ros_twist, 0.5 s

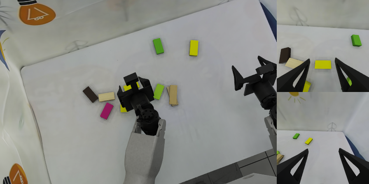R 442 -248 145, 93 -1 -37, 0 -100 1, 89. L 533 129 51, 77 5 -64, 6 -100 -1, 72. Camera 295 185 1251, 17 -6 -98, -35 -94 0

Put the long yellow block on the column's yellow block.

right_twist: {linear: {x: 0.000, y: 0.000, z: 0.000}, angular: {x: 0.00, y: 0.00, z: 0.00}}
right_gripper: {position: 0.089}
left_twist: {linear: {x: -0.001, y: -0.001, z: -0.040}, angular: {x: 0.01, y: -0.01, z: -0.02}}
left_gripper: {position: 0.072}
